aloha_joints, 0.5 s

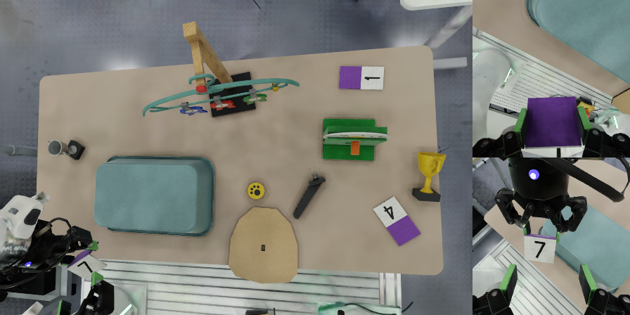R joints 44 -10 27 -120 -22 149 50, 233 206 311, 45 52 -73, 66 -74 -12, 80. L joints -41 -37 21 -138 -3 91 -56, 277 274 221, -31 -14 -94, 55 -83 -6, 61. Camera 467 -210 860, 5 19 -98, 1 -98 -19
[-0.707, -0.648, 0.368, -2.417, -0.045, 1.585, -0.986, 0.70, 0.767, -0.170, 0.471, -2.097, -0.389, 2.597, 0.871, 0.92]

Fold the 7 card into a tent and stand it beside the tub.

[-0.709, -0.705, 0.379, -2.576, 0.043, 1.731, -0.828, 0.25, 0.817, -0.308, 0.338, -2.264, -0.141, 2.597, 0.673, 0.91]
